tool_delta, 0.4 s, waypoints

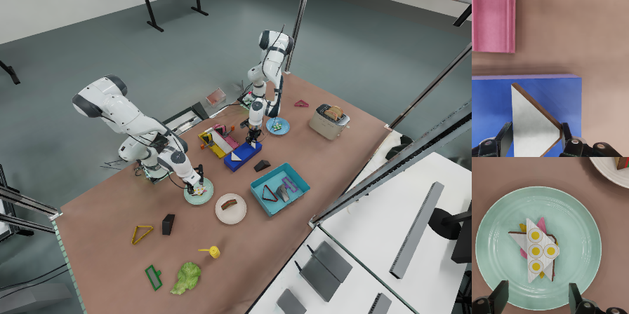R -274 1095 491, 0 100 0, 16 0 -99, 64. L 132 1101 865, 0 100 0, 73 0 68, 52. Camera 1204, 0 83 55, 100 0 0

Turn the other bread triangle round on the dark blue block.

R500500500500500500501 L500500516500500500500
